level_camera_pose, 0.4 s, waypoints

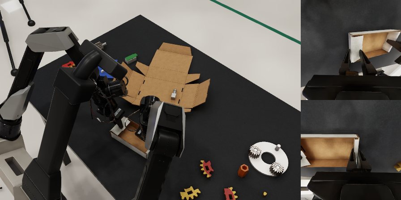R 11 943 576, 10 99 10, 82 -2 -58, 9. L -124 923 669, 34 94 -8, 75 -33 -57, 24. Camera 964, 0 76 65, 100 0 0
R503736394510599510582498442009 L469731417534594492575467443024

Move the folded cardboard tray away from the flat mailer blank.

R503736394510599511582498442000 L470734417521598501579483442023
